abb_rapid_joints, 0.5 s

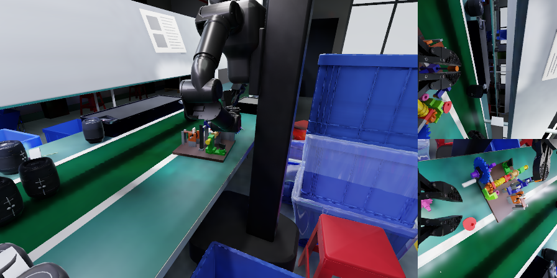R joints 17 -112 60 -125 -35 -20 -4, 147 -310 192, 24 52 -82, 91 -43 0, 30. L joints 1 47 -91 -105 0 -29 61, 164 13 218, 86 -50 -11, -50 -87 1, 12. Camera -341 1039 533, 40 -83 -38, -90 -43 0
T_ROB_R: MoveAbsJ [16.6,-111.6,60.0,-125.2,-35.1,-19.9,-3.6], vmax, fine, tool0;
T_ROB_R: g_MoveTo 30.4;
T_ROB_L: MoveAbsJ [0.7,46.8,-90.5,-104.8,-0.4,-28.8,60.6], vmax, fine, tool0;
T_ROB_L: g_MoveTo 12.4;

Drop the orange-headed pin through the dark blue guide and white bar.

T_ROB_R: g_MoveTo 31.2;
T_ROB_L: MoveAbsJ [0.7,45.3,-90.4,-101.4,-0.2,-31.0,60.5], vmax, fine, tool0;
T_ROB_L: g_MoveTo 0.0;
